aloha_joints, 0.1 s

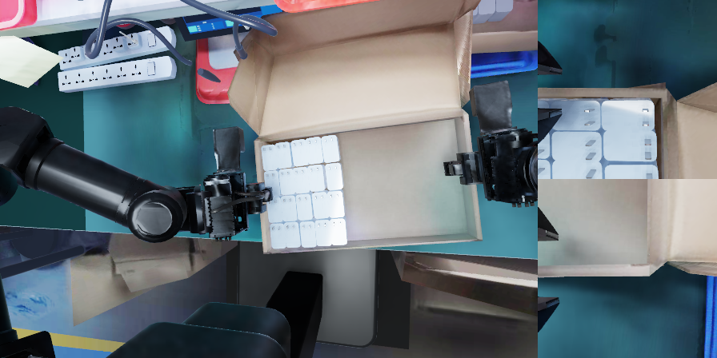R joints -75 -79 104 -103 -116 57 -32, 292 -404 142, -1 0 -100, 13 -99 0, 54. L joints 99 155 60 -129 160 -26 68, 230 8 172, 0 0 -100, 9 -100 0, 33. Camera 300 -197 902, -5 24 -97, 0 -97 -24
[1.727, 2.710, 1.047, -2.259, 2.790, -0.452, 1.189, 0.31, -1.307, -1.378, 1.813, -1.801, -2.029, 0.988, -0.562, 0.50]

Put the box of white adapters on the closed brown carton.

[1.682, 2.685, 1.101, -2.320, 2.833, -0.458, 1.229, 0.70, -1.374, -1.430, 1.771, -1.849, -2.101, 1.074, -0.626, 0.90]
